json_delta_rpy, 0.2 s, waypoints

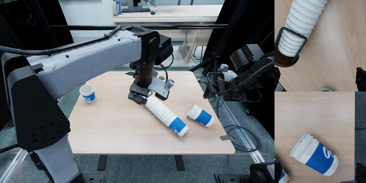R 298 -259 158, 35 11 -93, -5 -99 -13, 93. L 287 64 196, 26 -1 -97, -89 37 -25, 94. Camera -52 85 547, 70 1 -71, 0 -100 -1

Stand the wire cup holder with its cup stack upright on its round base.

{"right": {"position": {"x": -13.9, "y": -78.9, "z": -8.1}, "rotation": {"roll": -4.3, "pitch": 0.3, "yaw": -14.0}, "grip": 1.00}, "left": {"position": {"x": 6.4, "y": -54.9, "z": -18.2}, "rotation": {"roll": 9.5, "pitch": -5.1, "yaw": -19.3}}}
